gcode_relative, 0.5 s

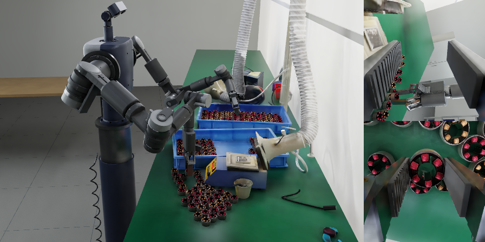R 392 -241 74, 1 0 -100, 33 -94 0, 33. L 596 -4 289, 11 -98 -16, -25 -19 95, 45. Camera 522 -1776 869, -10 93 -34, 99 10 0

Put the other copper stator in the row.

T1 G91 G1 X0.0 Y0.0 Z0.0 A0.0 B0.0 C0.0 S25.9
T2 G91 G1 X-5.3 Y37.4 Z52.5 A-10.0 B0.0 C3.0 S46.6
